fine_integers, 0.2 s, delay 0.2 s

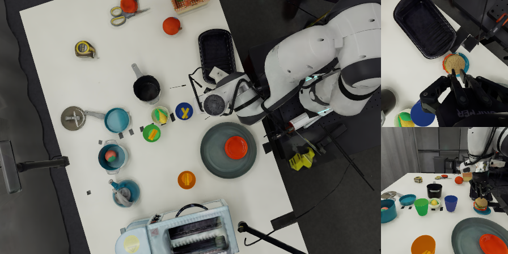R 392 -124 106, -22 -19 -96, -65 76 0, 20. Camera 586 53 1369, -3 -8 -100, -95 32 0
39218,-12442,10581,9842,-26863,1525,1950

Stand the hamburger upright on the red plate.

39032,-12117,9859,9921,-26911,1364,2011
